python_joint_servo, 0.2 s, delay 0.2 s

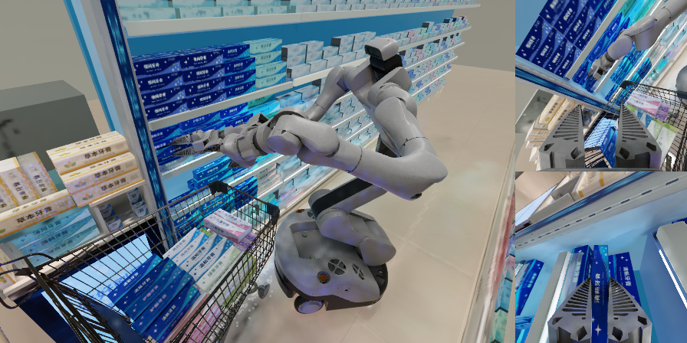R joints -12 10 -35 -69 -76 -55 27, 826 -84 976, 93 -22 -29, 23 -27 93, 37. L joints 13 76 17 -96 -26 -6 -69, 605 247 1116, 49 -67 -56, -75 1 -66, 88. Base. Camera 558 938 1527, -9 -82 -56, -99 11 0
right.servo_j([-0.215, 0.173, -0.611, -1.201, -1.334, -0.967, 0.465])
right.gripper.move(0.037)
left.servo_j([0.221, 1.328, 0.299, -1.673, -0.446, -0.100, -1.205])
left.gripper.move(0.088)
base.move(0.000, 0.000, 0.000)

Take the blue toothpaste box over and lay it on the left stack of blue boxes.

right.servo_j([-0.203, 0.152, -0.629, -1.192, -1.297, -0.979, 0.445])
right.gripper.move(0.024)
left.gripper.move(0.089)
